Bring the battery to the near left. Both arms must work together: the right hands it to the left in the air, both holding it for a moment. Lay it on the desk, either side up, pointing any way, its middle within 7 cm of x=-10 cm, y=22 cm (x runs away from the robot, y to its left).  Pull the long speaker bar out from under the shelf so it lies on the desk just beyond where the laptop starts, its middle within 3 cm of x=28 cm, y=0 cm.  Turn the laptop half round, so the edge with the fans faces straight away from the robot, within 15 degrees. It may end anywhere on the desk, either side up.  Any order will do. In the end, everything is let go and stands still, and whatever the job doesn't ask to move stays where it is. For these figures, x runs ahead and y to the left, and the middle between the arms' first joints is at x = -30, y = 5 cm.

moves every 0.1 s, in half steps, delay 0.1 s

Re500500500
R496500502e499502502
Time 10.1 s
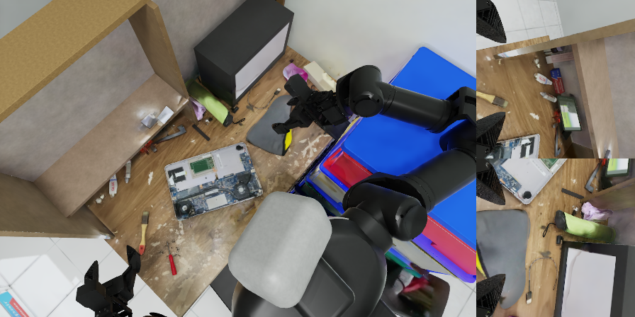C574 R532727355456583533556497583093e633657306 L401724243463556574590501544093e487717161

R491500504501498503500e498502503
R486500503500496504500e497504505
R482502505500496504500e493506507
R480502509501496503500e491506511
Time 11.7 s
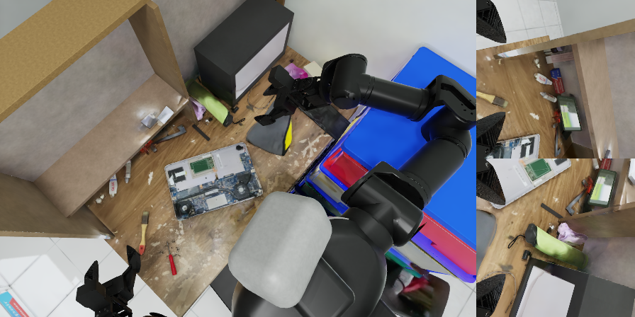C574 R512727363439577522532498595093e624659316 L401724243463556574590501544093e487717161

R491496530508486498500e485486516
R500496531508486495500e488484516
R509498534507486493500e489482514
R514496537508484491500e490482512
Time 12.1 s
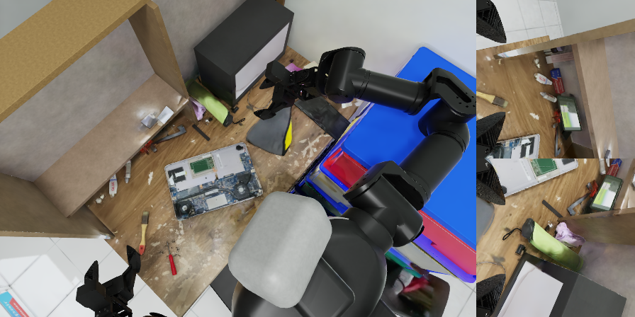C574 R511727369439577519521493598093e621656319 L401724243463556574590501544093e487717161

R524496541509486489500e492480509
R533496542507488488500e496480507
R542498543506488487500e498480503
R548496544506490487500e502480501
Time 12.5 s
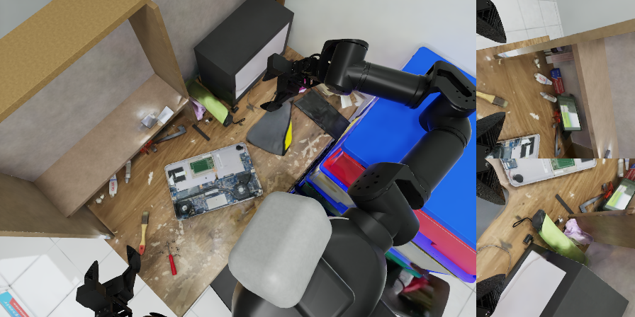C574 R517727376444581516509487599093e620653321 L401724243463556574590501544093e487717161

R558496544507492485500e504480498
R566498542505492484500e507480497
R573500539503494483500e508482495
R580500539502496482500e509484494
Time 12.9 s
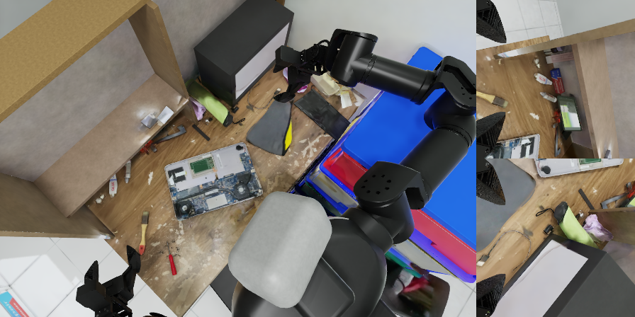C574 R529727384452586515500483599093e621649320 L401724243463556574590501544093e487717161

R583500533500496481500e510486492
R588502529500498481500e511490490
R589504523497500482500e512492489
R593506518495500482500e512496489
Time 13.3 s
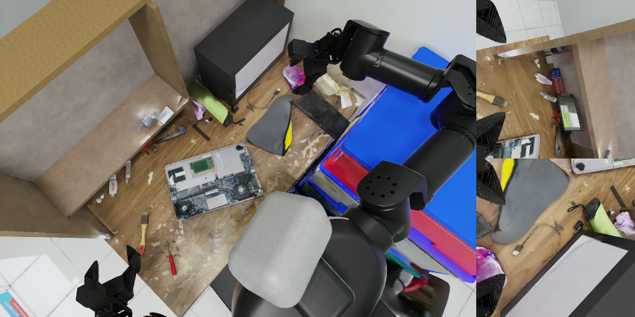C574 R546727390464592513494484599093e623647319 L401724243463556574590501544093e487717161

R591506513495500482500e512502489
R590508507495502482500e513508487
R583508503494502484500e513512487
R579508498492502486500e512516489
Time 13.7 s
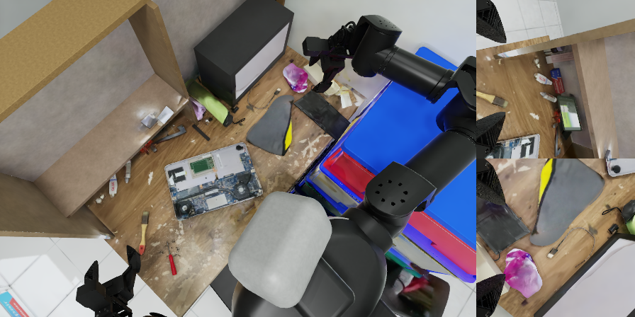C574 R565729391477597508492490599093e625646317 L401724243463556574590501544093e487717161

R576508496491502487500e509516489
R569510492490502486500e508518491
R564512488490502486500e506516494
R556512486490502489500e506516494
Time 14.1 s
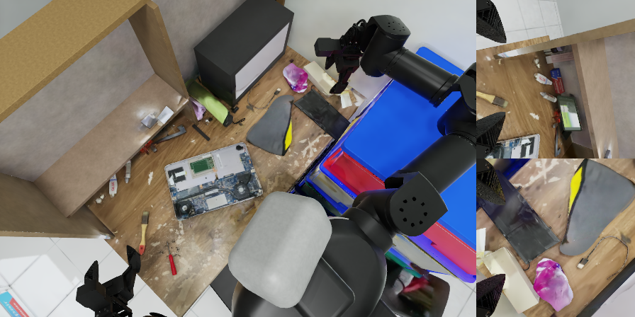C574 R581732389488599501492498600093e627648315 L401724243463556574590501544093e487717161

R553512484489502491500e504514493
R548512483489502491500e503514495
R543510485489502491500e502512497
R536510485491500492500e502512497
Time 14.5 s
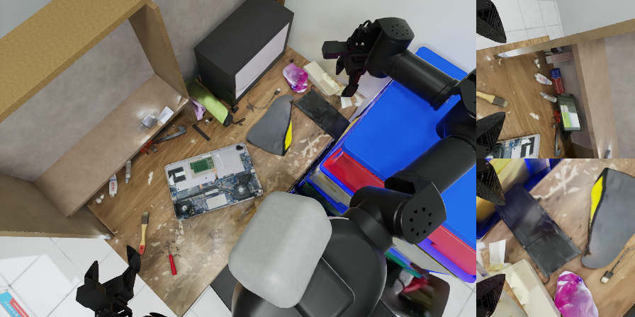C574 R592734385495600493493507600093e628651314 L401724243463556574590501544093e487717161

R530508486493500493500e502510497
R526508485493502493500e501510498
R521508490494502494500e501508498
R515506491495500497500e501506498
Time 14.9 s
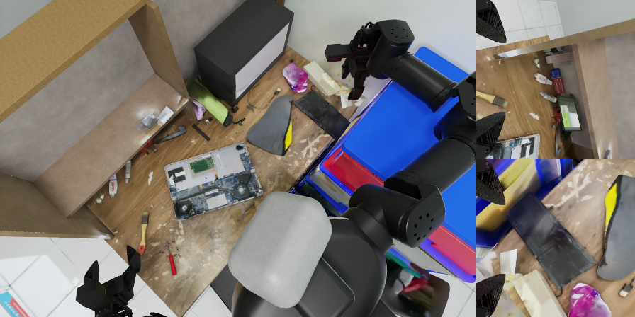C574 R598736382501599487494513599093e628653313 L401724243463556574590501544093e487717161

R511504493e501504498
R507502497e501504498
R504502498e500502500
hold
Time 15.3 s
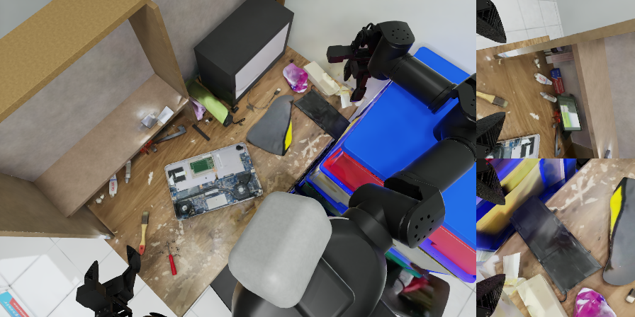C574 R600737381502599485494515599093e628654313 L401724243463556574590501544093e487717161

hold
hold
hold
R503510499497498498492 L501506510
R508518498496496495492 L502514520
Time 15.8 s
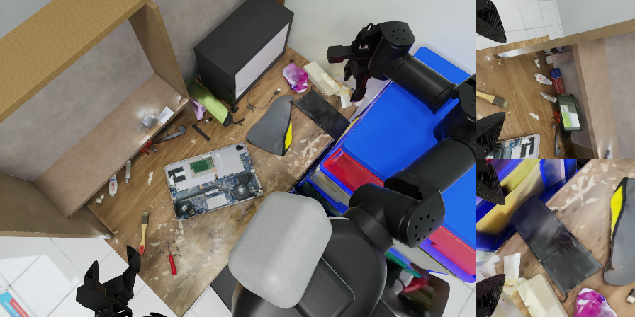C574 R600737381502599485494515599092e628654313 L401724243463556574590501544093e487717161

R511512498496498495494 L504510517
R509512496495498497483 L504510517501500498494
R508514498498496496485 L501512522500498500494
R511518498496498495489 L505516527500498500495
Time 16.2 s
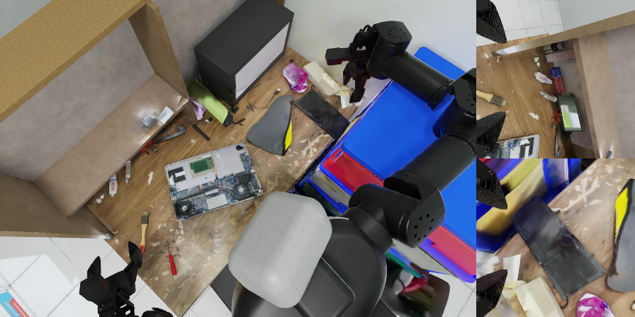C574 R601740381504598482492518598079e626652315 L402726247462556573589501545090e487718162

R509518496496498495500 L506516528e500500500
R511516498496496495500 L506516528e498498496
R509512496 L503514518
R510510499498498496483 L504514519500500500492
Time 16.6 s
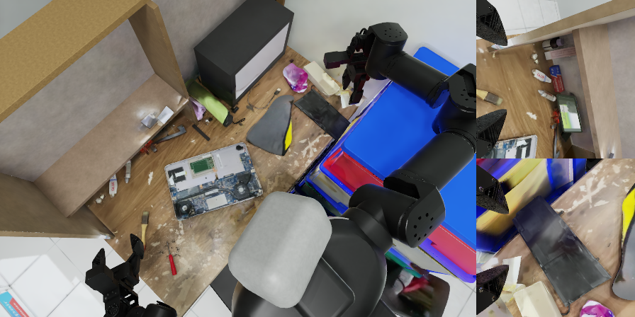C574 R602743380507598480490520597072e624650317 L402729252462556573589501546087e487718164

R508512498498498496483 L504514524502498501492
R509514496496496495487 L506516528501498498494
R511516498495496497494 L506518528e492500497
R511514498 L503516528e490498494
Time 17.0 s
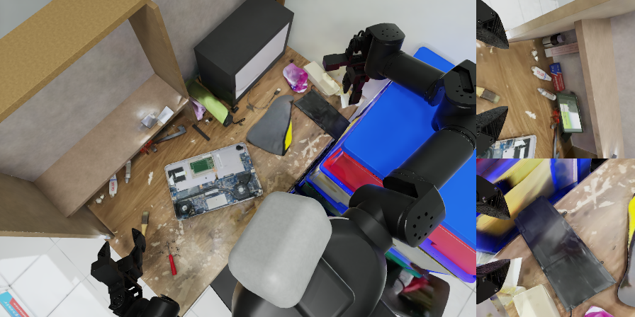C574 R603745380509597478488523597056e623649319 L403732256461556573588501547079e488719165

R513514499496498495500 L501518522
R509514496496498495500 L506516525
R510512499497498493500 L506514525502500501500
R509514496498498496483 L505516527502498501492
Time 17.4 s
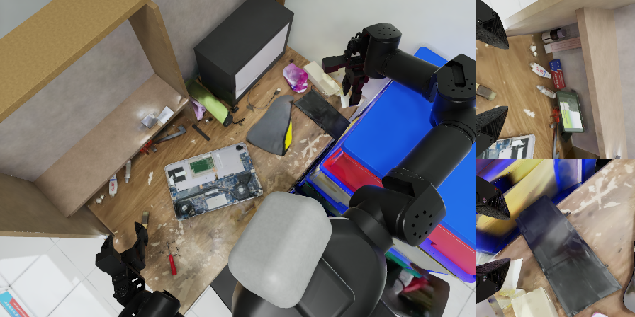C574 R604748379511596476487525596055e620647321 L403736261460556573588501547079e487719166

R511514498498496496483 L505518527501498498492e490500496
R511514498495496497487 L506516528501500498494e483498494
R510514499496498495495 L499516521
R513514499499498494500 L505518527
